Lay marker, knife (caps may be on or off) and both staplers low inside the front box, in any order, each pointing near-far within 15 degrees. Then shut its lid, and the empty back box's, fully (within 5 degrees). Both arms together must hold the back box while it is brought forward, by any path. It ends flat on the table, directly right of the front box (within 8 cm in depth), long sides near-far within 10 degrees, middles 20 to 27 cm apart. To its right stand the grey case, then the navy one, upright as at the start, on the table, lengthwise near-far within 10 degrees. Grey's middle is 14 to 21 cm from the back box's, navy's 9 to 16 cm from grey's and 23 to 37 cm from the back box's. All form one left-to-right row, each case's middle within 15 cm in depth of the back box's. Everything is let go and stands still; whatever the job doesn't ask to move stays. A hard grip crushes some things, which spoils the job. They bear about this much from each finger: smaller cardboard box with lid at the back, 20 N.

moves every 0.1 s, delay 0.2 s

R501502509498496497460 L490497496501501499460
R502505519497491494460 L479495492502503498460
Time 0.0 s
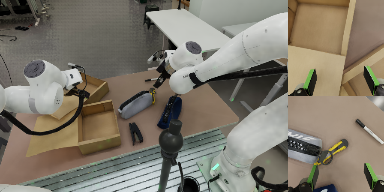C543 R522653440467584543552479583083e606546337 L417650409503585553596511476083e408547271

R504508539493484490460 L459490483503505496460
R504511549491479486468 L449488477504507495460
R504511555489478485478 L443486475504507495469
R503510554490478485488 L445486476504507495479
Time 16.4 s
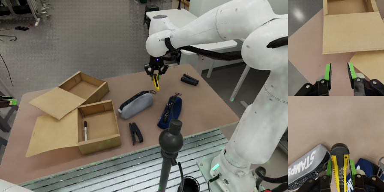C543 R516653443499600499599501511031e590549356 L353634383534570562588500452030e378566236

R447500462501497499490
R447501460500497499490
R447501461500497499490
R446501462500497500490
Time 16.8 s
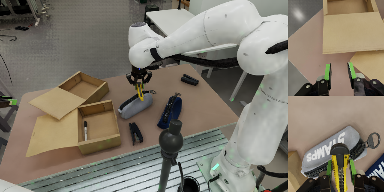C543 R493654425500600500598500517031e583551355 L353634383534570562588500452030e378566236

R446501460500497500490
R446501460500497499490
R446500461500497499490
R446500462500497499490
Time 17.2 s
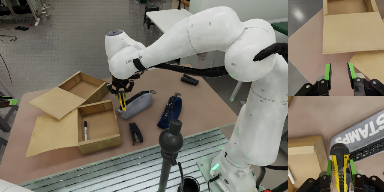C543 R470655408499600500597501523031e573555355 L353634383534570562588500452030e378566236

R453501467501497499490
R458500471
R473499482501499499490
R484498489
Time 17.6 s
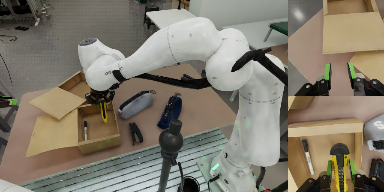C543 R448656392499600499596501528031e560561355 L353634383534570562588500452030e378566236

R496498499
R499498500
hold
hold
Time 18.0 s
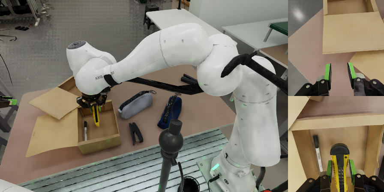C543 R442656387500600499596500529031e555565354 L353634383534570562588500452030e378566236

R501507501
R500516502
R499532503
R499542504
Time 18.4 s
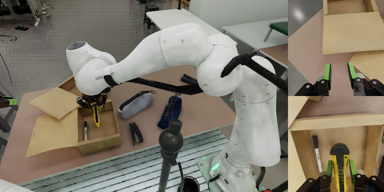C543 R442658387501600500596500528031e555565355 L353634383534570562588500452030e378566236

R500541503
R500534502
R500523501
R500519501
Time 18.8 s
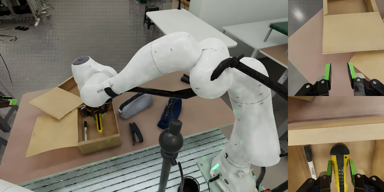C543 R442674388501600500596499528031e551569356 L353634383534570562588500452030e378566236

R499513501
R500508501
R500502501
hold
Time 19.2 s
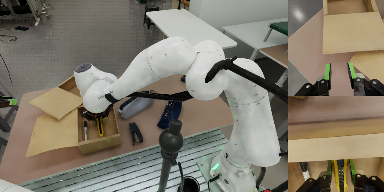C543 R442681388501600500596499528031e549571356 L353634383534570562588500452030e378566236

hold
hold
R500498501500499500514
R500497501500499500513
R500496500500500500513
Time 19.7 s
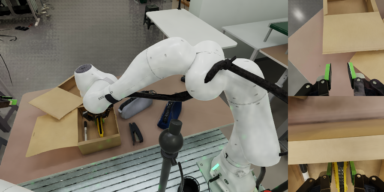C543 R442681388500600500596500528031e549571357 L353634383534570562588500452030e378566236

R501495499500500500506
R501485499500499500500
R502475500500497500500
R511456505500495499500
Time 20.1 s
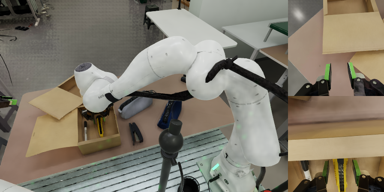C543 R442679389500600500596500529044e550570356 L353634383534570562588500452030e378566236

R519444509500493499500
R535451519499492499500
R547465524499492500500
R556490531499492500500
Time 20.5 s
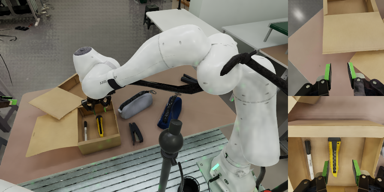C543 R447660392500600501593500537044e558563355 L353634383534570562588500452030e378566236

R557498531500493501500
R557504530500494501500
R556504530500494501500
R557503530499494500500
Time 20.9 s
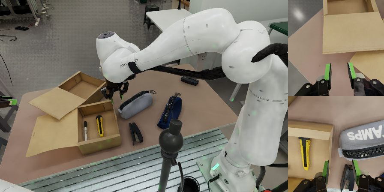C543 R470654405501600500588499547044e573554355 L353634383534570562588500452030e378566236

R557503530499494500500
R556504531499493501500
R556504531500493501500
R556503531500494501500
